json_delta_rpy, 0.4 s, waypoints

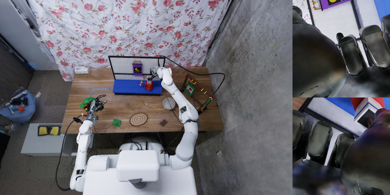R 738 -95 255, -9 29 -95, -99 12 13, 55, tips -4 -139 242, -3 -206 242, 9 -149 145, 31 -152 139, 49 -153 126. L 520 284 252, 42 -88 23, 84 28 -47, 72, tips -41 132 229, -42 217 227, -17 158 128, 3 162 122, 21 171 111. Camera -80 -21 1379, 48 -2 -88, -2 -100 1

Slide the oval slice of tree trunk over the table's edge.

{"right": {"position": {"x": -13.1, "y": 4.5, "z": 35.6}, "rotation": {"roll": 0.5, "pitch": 0.4, "yaw": 1.5}, "grip": 0.74, "thumb": {"thumb_x": -1.9, "thumb_y": 5.5, "thumb_z": 0.3}, "index": {"index_x": -2.5, "index_y": -7.4, "index_z": 0.0}}, "left": {"position": {"x": 0.0, "y": 0.1, "z": 0.2}, "grip": 0.77, "thumb": {"thumb_x": 0.1, "thumb_y": 0.3, "thumb_z": 0.1}, "index": {"index_x": 0.1, "index_y": -0.2, "index_z": 0.0}}}
